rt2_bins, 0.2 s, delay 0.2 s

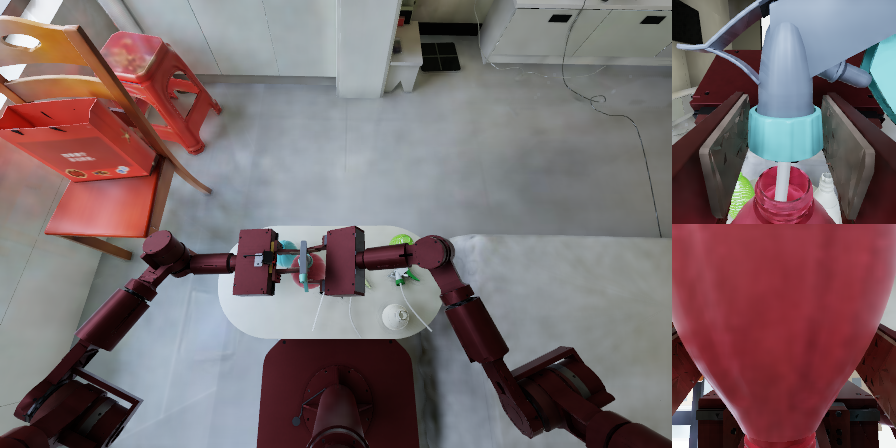R 400 69 339, 3 83 -56, -100 3 0, 67. L 399 74 397, 0 -99 12, -100 0 0, 30. Base. Head 0 70. Camera 271 1 977, 34 0 -94, 0 -100 0

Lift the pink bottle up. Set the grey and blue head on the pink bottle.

0 128 128 128 128 128 128 164 128 129 123 128 128 128 255 128 128 128 128 128
